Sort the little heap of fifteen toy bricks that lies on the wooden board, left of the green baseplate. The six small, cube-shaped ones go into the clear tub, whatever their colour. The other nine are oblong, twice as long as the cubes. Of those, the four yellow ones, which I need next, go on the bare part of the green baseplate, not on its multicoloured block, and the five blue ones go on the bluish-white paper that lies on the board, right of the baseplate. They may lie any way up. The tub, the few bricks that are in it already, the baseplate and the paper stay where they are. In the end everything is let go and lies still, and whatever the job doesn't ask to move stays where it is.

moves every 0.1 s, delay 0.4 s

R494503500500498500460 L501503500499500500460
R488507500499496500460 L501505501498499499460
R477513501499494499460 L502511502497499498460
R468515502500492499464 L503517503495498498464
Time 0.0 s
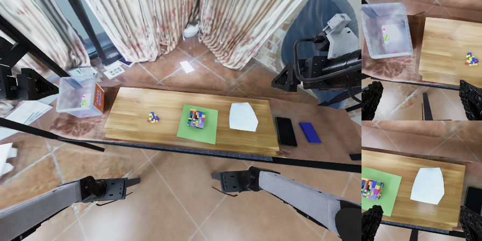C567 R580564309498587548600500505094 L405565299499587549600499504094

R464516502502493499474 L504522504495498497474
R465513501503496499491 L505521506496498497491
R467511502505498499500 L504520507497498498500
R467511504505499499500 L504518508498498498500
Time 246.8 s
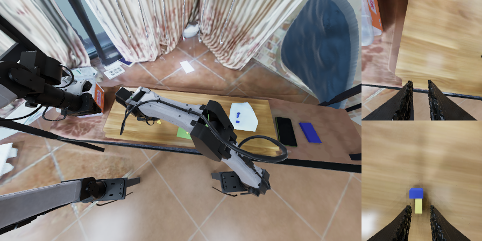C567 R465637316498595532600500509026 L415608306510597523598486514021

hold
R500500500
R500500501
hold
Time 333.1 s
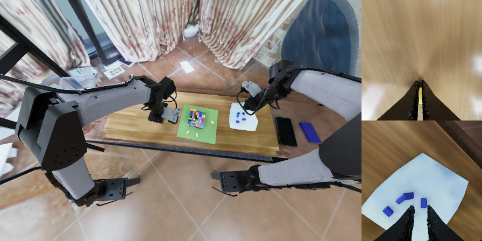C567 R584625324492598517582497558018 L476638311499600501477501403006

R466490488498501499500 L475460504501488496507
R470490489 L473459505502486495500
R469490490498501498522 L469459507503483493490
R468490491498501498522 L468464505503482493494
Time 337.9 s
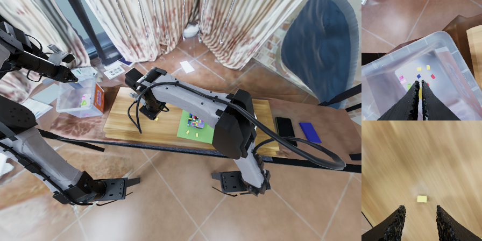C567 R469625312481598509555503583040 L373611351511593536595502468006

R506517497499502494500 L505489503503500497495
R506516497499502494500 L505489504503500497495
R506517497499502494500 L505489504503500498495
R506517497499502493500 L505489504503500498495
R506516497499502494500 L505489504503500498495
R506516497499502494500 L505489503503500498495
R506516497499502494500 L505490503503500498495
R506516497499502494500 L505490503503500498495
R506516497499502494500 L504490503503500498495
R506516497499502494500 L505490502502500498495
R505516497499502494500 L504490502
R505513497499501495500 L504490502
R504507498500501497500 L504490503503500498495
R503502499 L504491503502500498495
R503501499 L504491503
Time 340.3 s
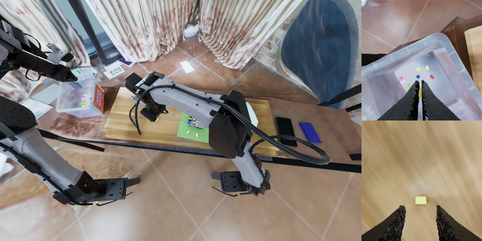C567 R470630312485599509557501582038 L373609351511592536595501468006

R495509503502500502500 L500513513509500502495
R495511503 L498508517511499503495
R496511503 L499512515510499502495
R495508503 L499502514509500502495
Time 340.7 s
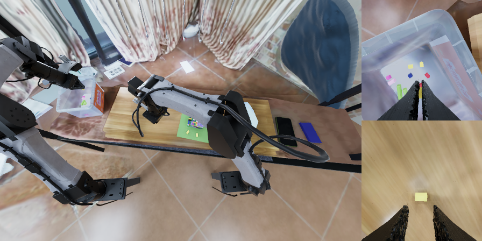C567 R472633310489599507557501582032 L375622347515594529594495468006

R495509503 L498498516509500502495
R496510503 L499498515509500502495
R496510503 L501503511507499501495
R497511503 L502505509505500500495
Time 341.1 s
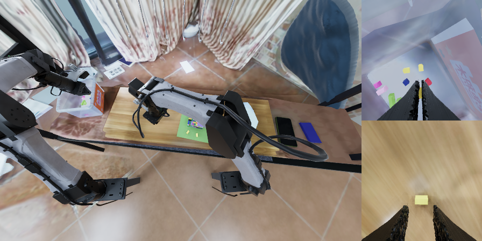C567 R472635310488599507557501582032 L376632347515594530594495468006

R496510503 L501501510506500500495
R496509503 L501501511506500500495
R496507503 L502505509505499500495
R497507503 L502506507504500500495
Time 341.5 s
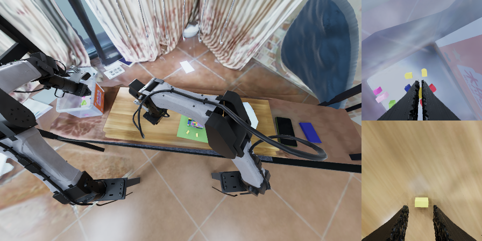C567 R471636310488599507557501582032 L375634348514593533595498467006

R497506503 L502505507504500500495
R497506503 L502503508504500499495
R497506503 L502501508503499499495
R497506502 L503501507503500499495
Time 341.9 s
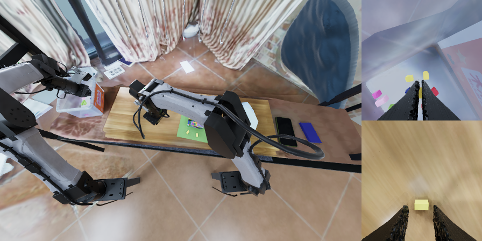C567 R471637310488599507557501582032 L375636349513593535595499467006

R497506502 L503500507503500499495
R497506502 L503500507503500499495
R497506503 L503499507503500499495
R497506503 L502500507503500499495
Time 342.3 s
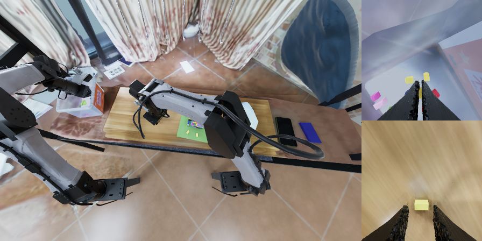C567 R471637310488599508557501582032 L375637349513593535595499467006

R498505502 L502500507503500499495
R498504502 L502499507503499499495
R498504501 L502499507503500499495
R498504502 L502499507503500499495
R498504502 L503499507503500499495
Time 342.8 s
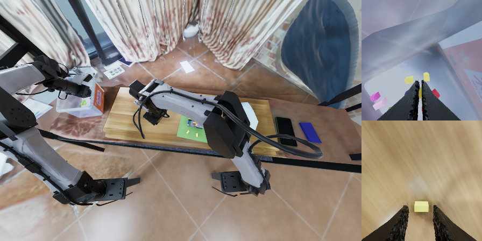C567 R471637311488599508557501582032 L375637349513593535595499467006

R498504502 L502499507503499499495
R498504502 L502499507503499499495
R499504501 L502499507503500499495
R499503501 L503499507503500499495
R499502501 L503499507503500499495
L502499507503499499495
L502499507503500499495
L503499507503500499495
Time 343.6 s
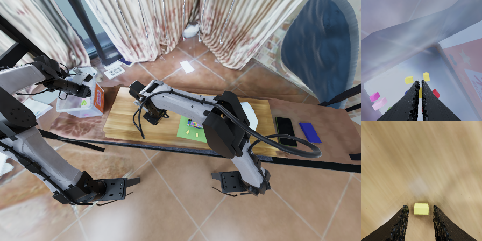C567 R471638311488599508557500582032 L375638349513593535595499467006

L502499507503500499495
L502499507503500499495
L502499507503500499495
L502499507503499499495
L502499507503499499495
L502499506503500499495
L503499506
L503499505
L503499505
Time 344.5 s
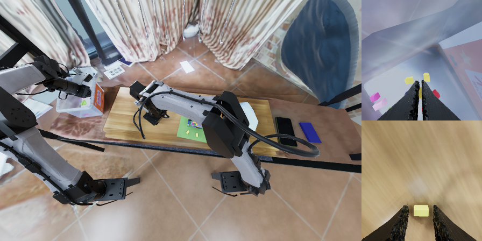C567 R471638311487599508557500582032 L375638349513593535595499467006

R500499500500500501479 L503499505502499499515
R500499500500500501479 L503499505502499499515
R500499500500500501489 L503499505502499499512
L503499505
L503499505
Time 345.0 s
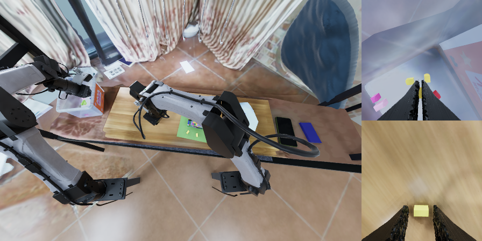C567 R471638311487599508557500582032 L375638350513593536594500467006

L502499504
L502491502
L501483501
R501493499 L501468500
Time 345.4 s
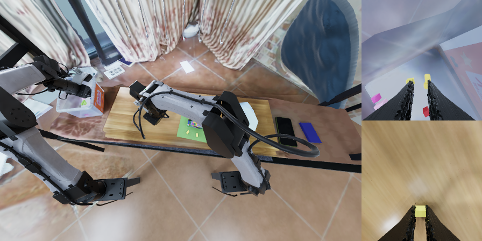C567 R470638311487599508557500582014 L375638350513592536595500467019

R502487499 L501454500
R502486499 L501454500
R502472498499504500500 L502442498
R502458498500508500500 L504430494
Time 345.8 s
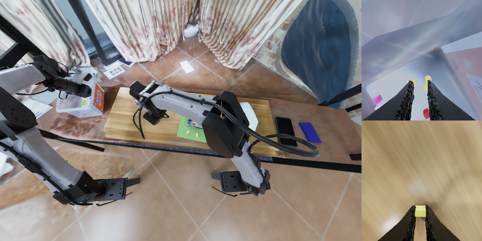C567 R470638311487599509557500582014 L375637351513592537595500468019

R514452495500510500495 L504428493500500499525
R529455490500511499490 L505435491499500499525
R541458485499510498504 L508451486497500498513
R546460483500510499500 L508462484495500498500
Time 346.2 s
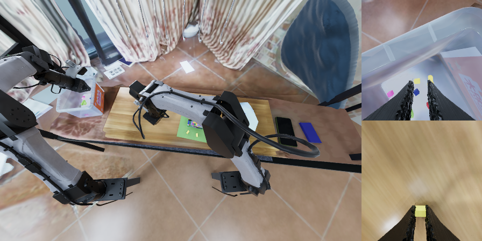C567 R470637311487599509558501582014 L373627353512592538595500469019

R546463486501510500500 L508471486495500498500
R548469489501511500500 L507477487495500497500
R546473491502511501500 L507488488494500497500
R545475491503511501500 L507497489494501497500
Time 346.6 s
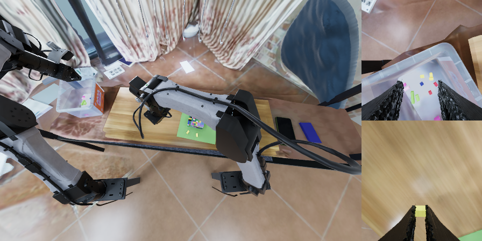C567 R476629308488599509564501576014 L373608354511590542595503469044

R542475491503511502500 L507500489495501497500
R540476492504511503500 L506500491496500498500
R541478493504511503500 L505498493497500499500
R542481492504510503500 L505498493
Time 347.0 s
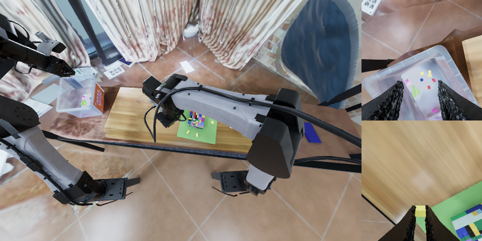C567 R489625303492599507571501571014 L373601354511590542595503469044

R542483492504510502500 L505498493
R543486491504510502500 L504498493
R542487491504510502500 L504498493
R539498492504510502500 L504497493
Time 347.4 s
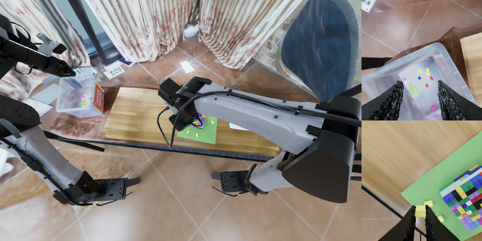C567 R503622298493600507577500564014 L373601353512591540595501469044

R535508494504511502500 L505497493
R527512496503509501500 L505497493
R517515500504509502500 L504497494
R507513505505509503500 L504497494
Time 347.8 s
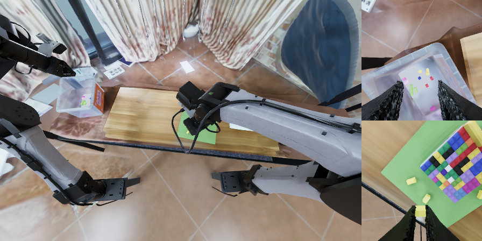C567 R517621293494599508583500556014 L373601353512591540595501469044

R503511506505508503500 L504497494
R501508508505508503500 L504497494
R500503509505506502500 L504497494
R502504507504505502500 L503497496
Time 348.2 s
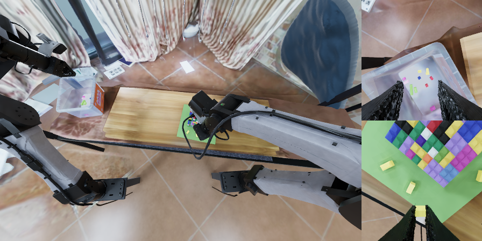C567 R528628289497600508588499547014 L373601353512591540595501469044

R503504506503503501500 L503496496
R504506504502502500500 L503496497
R504505504 L503496497
R504506504 L503496497
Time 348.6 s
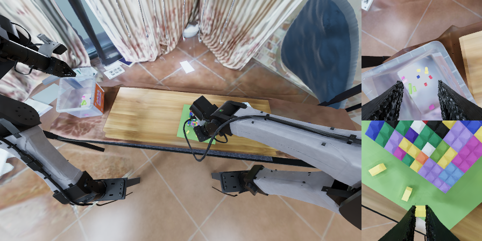C567 R528632290495599510591500542014 L374602352512591539595500469044

R505507503 L503496497
R504505503 L503496497
R503502503 L503496497
R503499504 L503496497
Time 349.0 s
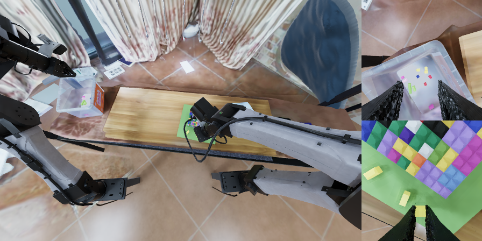C567 R528635290494599511591500542014 L374602352513592538595500469044

R503499503 L503496497
R504499502 L503496497
R504499502 L503496497
R504499502 L503496497
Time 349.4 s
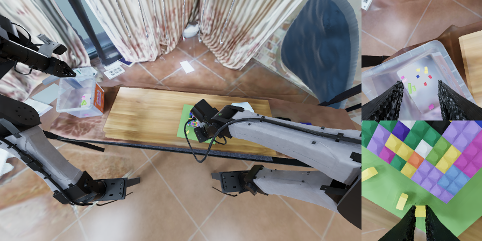C567 R529636290494599512591501541014 L374602352513592538595500469044

R504499502 L503496497
R504499502 L502496498
R504499501 L502496498
R503499501 L502496498
L502496498
L502496498
L502496498
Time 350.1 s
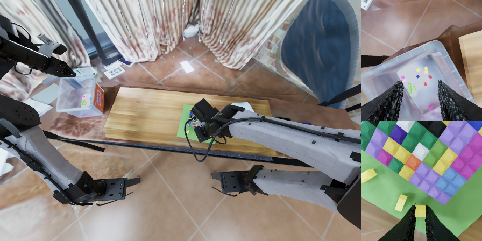C567 R529636291494599512591500541014 L374602352513592538595500469044

L502496498
L502496499
L502496499
L501496500
L501496500
L501496499
L501496499
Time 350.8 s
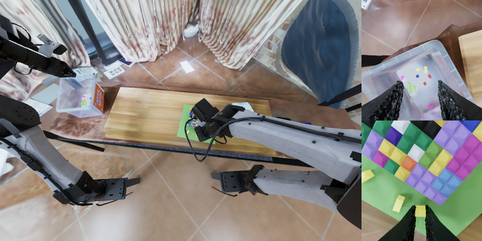C567 R529636291495599513592500540014 L374602352513592538595500469044

L502497499
L501497499
L501497499
L502497499
L502497499
R499499500501500500514 L502497499
R499499500501500500511 L501497499
R499499500500500500507 L502497499
L502497499
L502497499
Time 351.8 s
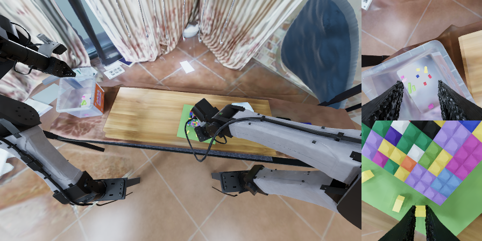C567 R529636291495599513592500540014 L374601352513592538595500469044

L501497499
R499493500 L502497499
R499487500 L502497499
R499475500 L502497499
R499466500 L501497499
R500460498501500501520 L502497499
R502458497501500501520 L502497499
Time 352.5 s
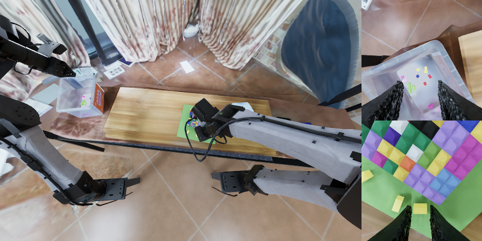C567 R530636291495599513592499540025 L374601352513592538595500469044

R504464494499500500511 L502497499
R505470494 L502497499
R505481494 L502497499
R505488494 L502497499
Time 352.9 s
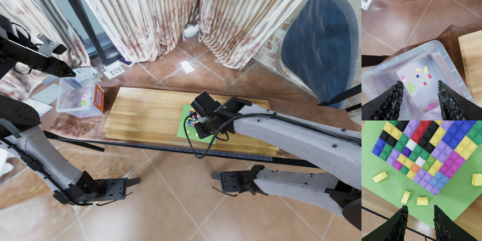C567 R528629292494599514592500540034 L374601352513592538595500469044

R504492495 L502497499
R503493497 L501497499
R501492499 L501497499
R501492499 L501497499
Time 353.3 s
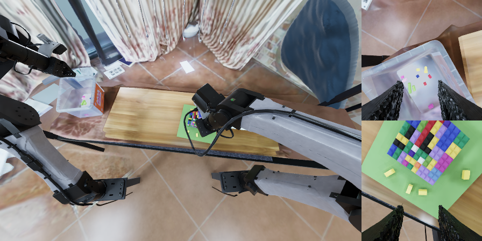C567 R528620292494599513592500540044 L374601352513592538595500469044

R500492499 L501497499
R500492499 L502497499
R500492500 L502497499
R500492500 L502497499
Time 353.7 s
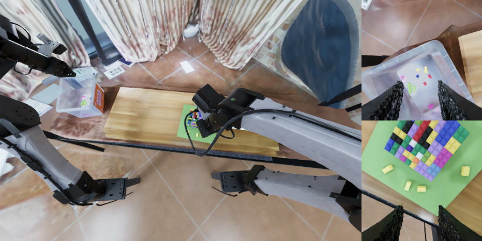C567 R529620291496599512592499540044 L374601352513592538595500469044

R500492500 L502497499
R500492500 L502497499
R500492499 L502497499
R500493500 L501497499
R500495500 L501497499
R500497500 L502497499
R500498500 L502497499
R499498500 L502497499
R499498500 L502497499
R499498500 L502497499
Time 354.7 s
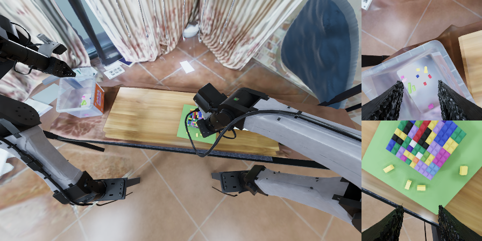C567 R529619291495599513592500540044 L374601352513592538595500469044

R499498500 L502497499
R499498500 L501497499
R499498500 L502497499
R499498500 L501497499
L502497499
L502497499
L502497499
L502497499
L502497499
L502497499
L501497499
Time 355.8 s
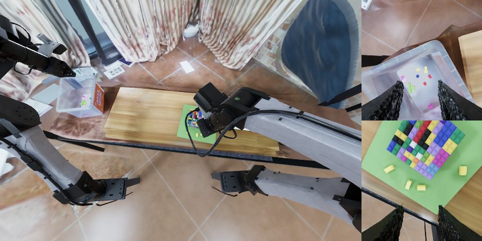C567 R529618291495599513592500540044 L374601352513592538595500469044

L501497499
L501497499
L501497500
L501497499
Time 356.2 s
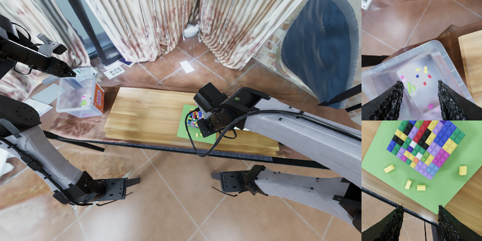C567 R529618291495599513592500540044 L374601352513592538595500469044

L501497500
L501497500
L501497500
L501497500
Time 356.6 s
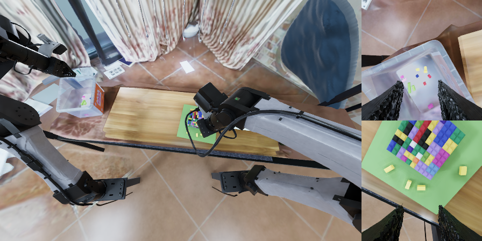C567 R529618291495599513592500540044 L374601351513592538595500469044

done
